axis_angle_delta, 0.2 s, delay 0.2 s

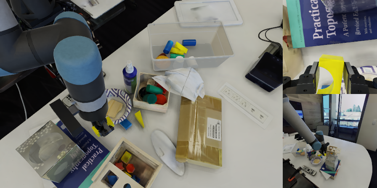R 519 -155 139, 6 -14 -99, -99 9 -7, 29. Camera 716 -191 670, -30 34 -89, 74 67 1

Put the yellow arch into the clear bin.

position: -0.2 0.3 0.4; rotation: 0.05 0.89 0.44 0.2; gripper: 0.0
